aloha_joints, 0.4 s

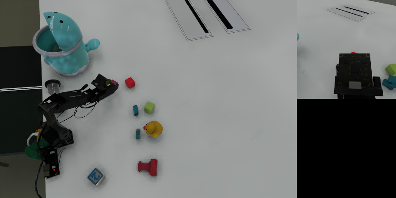R joints -33 13 33 -19 5, 164 115 54, 75 48 -46, 57 -82 7, 23. Camera 148 -200 523, 21 43 -88, 94 -34 6
[-0.574, 0.228, 0.583, -0.334, 0.082, 0.30]

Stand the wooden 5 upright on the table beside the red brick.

[-0.539, 0.483, 0.637, -0.853, 0.125, 0.00]
